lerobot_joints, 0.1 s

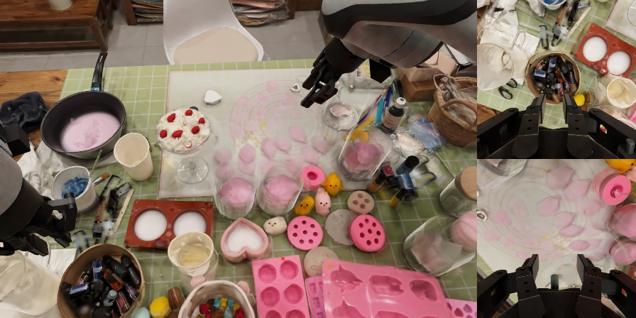R joints -2 31 6 -95 25 130 46, 699 -195 184, 9 39 -92, -97 24 1, 48. L joints 5 -31 -13 -154 -8 123 -68, 363 256 262, 0 0 -100, 36 -93 0, 24. Camera 186 0 721, 54 -4 -84, -7 -100 0
{"right_j1.pos": -2.4, "right_j2.pos": 30.7, "right_j3.pos": 6.4, "right_j4.pos": -95.4, "right_j5.pos": 25.5, "right_j6.pos": 129.9, "right_j7.pos": 46.2, "right_grip.pos": 57, "left_j1.pos": 5.2, "left_j2.pos": -30.8, "left_j3.pos": -12.8, "left_j4.pos": -153.8, "left_j5.pos": -7.7, "left_j6.pos": 123.4, "left_j7.pos": -67.7, "left_grip.pos": 28}

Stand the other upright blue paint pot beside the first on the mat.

{"right_j1.pos": -4.8, "right_j2.pos": 27.6, "right_j3.pos": 6.1, "right_j4.pos": -99.2, "right_j5.pos": 26.4, "right_j6.pos": 129.4, "right_j7.pos": 42.8, "right_grip.pos": 57, "left_j1.pos": 5.2, "left_j2.pos": -30.8, "left_j3.pos": -12.8, "left_j4.pos": -153.8, "left_j5.pos": -7.7, "left_j6.pos": 123.4, "left_j7.pos": -67.7, "left_grip.pos": 28}
